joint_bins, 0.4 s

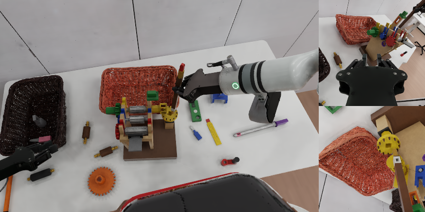R joints 35 80 -94 -118 -109 -76 9, 387 -73 317, 45 57 -69, -76 65 4, 12. L joints 2 -75 87 68 -128 -80 63, 324 282 245, 44 -78 -43, -64 -62 46, 23. Camera 112 38 792, 44 -10 -89, -21 -98 0

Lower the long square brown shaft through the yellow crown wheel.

133 131 121 134 119 129 124 0 128 128 128 128 128 128 128 98
